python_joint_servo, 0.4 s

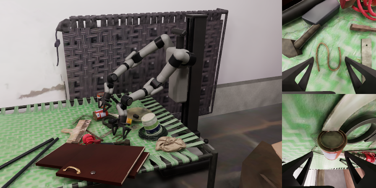R joints -55 16 -64 -55 -93 -38 -24, 581 -88 72, 43 8 -90, -17 99 1, 89. L joints -15 -30 37 -79 -27 62 11, 542 253 15, 30 26 -92, 50 -86 -8, 89. Camera 917 1699 848, -32 -88 -34, -94 34 0
right.servo_j([-0.953, 0.271, -1.110, -0.960, -1.617, -0.665, -0.416])
right.gripper.move(0.089)
left.servo_j([-0.266, -0.524, 0.642, -1.375, -0.475, 1.087, 0.189])
left.gripper.move(0.089)

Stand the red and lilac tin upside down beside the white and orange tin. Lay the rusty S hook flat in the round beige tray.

right.servo_j([-0.882, 0.051, -0.952, -0.634, -1.913, -0.671, -0.245])
left.servo_j([-0.302, -0.528, 0.709, -1.313, -0.532, 1.036, 0.154])
left.gripper.move(0.090)
